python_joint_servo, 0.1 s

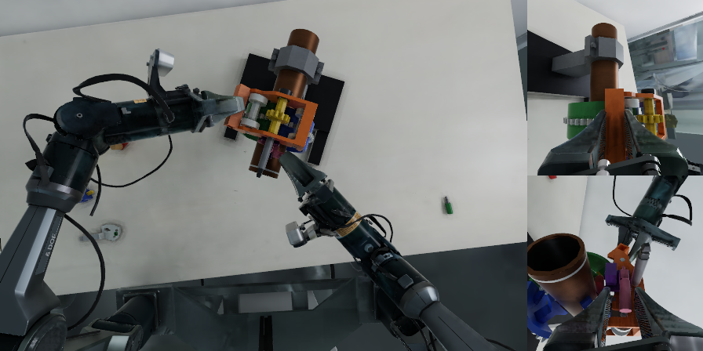R joints 35 93 -26 -6 -60 -88, 329 -55 237, 77 64 -1, -1 4 100, 28. L joints -13 113 -86 -72 58 27, 430 32 241, 23 -86 -45, -17 -49 85, 20. Camera 296 -17 696, 2 1 -100, -5 -100 -1
right.servo_j([0.607, 1.630, -0.454, -0.105, -1.050, -1.537])
right.gripper.move(0.028)
left.servo_j([-0.224, 1.976, -1.508, -1.256, 1.021, 0.479])
left.gripper.move(0.020)

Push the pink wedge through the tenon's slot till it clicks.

right.servo_j([0.603, 1.592, -0.403, -0.100, -1.073, -1.542])
left.gripper.move(0.000)
